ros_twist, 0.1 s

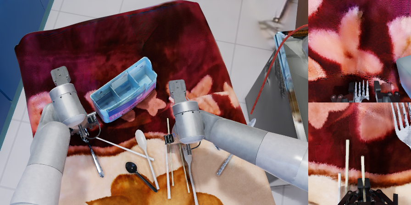R 443 -58 17, 11 0 -99, -1 -100 0, 3. L 529 206 22, 11 3 -99, 24 -97 0, 31. Camera 177 63 1097, 34 -6 -94, -18 -98 0

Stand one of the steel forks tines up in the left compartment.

right_twist: {linear: {x: 0.000, y: 0.000, z: 0.000}, angular: {x: 0.00, y: 0.00, z: 0.00}}
right_gripper: {position: 0.000}
left_twist: {linear: {x: 0.007, y: -0.003, z: -0.001}, angular: {x: 0.00, y: 0.00, z: 0.00}}
left_gripper: {position: 0.000}
